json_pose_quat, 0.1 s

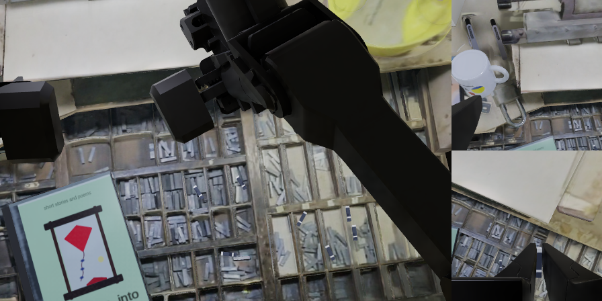R 410 -10 163, 44 22 -87, 45 -89 1, 3. L 350 224 277, 76 -2 -65, -1 -100 2, 86. Camera 98 12 797, 33 -2 -94, -5 -100 0
{"right": {"position": [0.410, -0.010, 0.163], "rotation": [0.055, -0.940, -0.226, -0.249], "gripper": 0.003}, "left": {"position": [0.350, 0.224, 0.277], "rotation": [0.011, 0.907, 0.000, 0.420], "gripper": 0.086}}

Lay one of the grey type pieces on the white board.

{"right": {"position": [0.410, -0.010, 0.162], "gripper": 0.000}}
